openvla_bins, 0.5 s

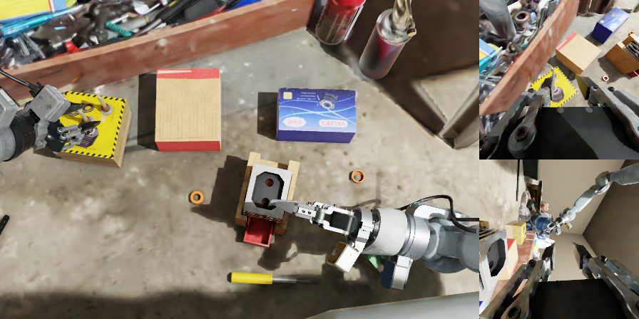R 64 72 954, -95 -25 -17, 17 3 -98, 34. L -263 -77 1037, 46 -25 85, 71 68 -19, 42. Camera 1177, 0 -26 -97

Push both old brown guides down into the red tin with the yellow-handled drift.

128 128 128 128 128 128 86 171 162 108 129 141 166 106
